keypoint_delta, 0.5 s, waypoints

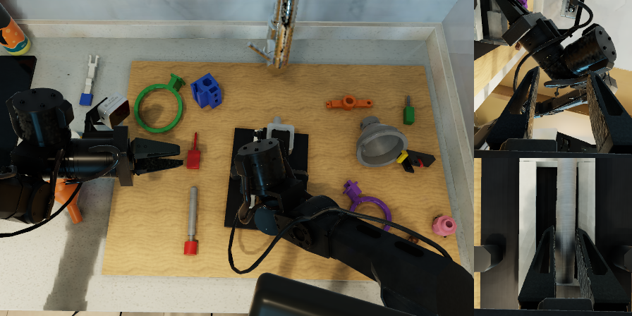R 67 657 229, 8 76 65, 99 -1 -12, 16. L -95 520 196, 98 17 8, 16 -98 12, 36. Camera 706, 0 93 36, 100 0 0

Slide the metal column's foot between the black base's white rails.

R500469493511494506480494511 L500500500501495500499504499
